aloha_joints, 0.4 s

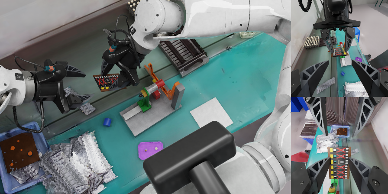R joints 3 -43 -11 -105 60 33 39, 388 10 305, 0 64 -77, 100 1 1, 42. L joints -36 -37 49 -102 -72 2 -50, 389 79 340, -4 -73 -68, -100 7 -2, 71. Camera 37 84 1071, 31 -17 -93, -48 -88 0
[-0.625, -0.651, 0.864, -1.789, -1.251, 0.032, -0.871, 0.79, 0.054, -0.750, -0.190, -1.834, 1.045, 0.583, 0.684, 0.47]

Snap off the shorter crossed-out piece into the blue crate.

[-0.595, -0.593, 0.847, -1.833, -1.278, 0.066, -0.816, 0.80, 0.050, -0.762, -0.187, -1.827, 1.048, 0.585, 0.680, 0.33]
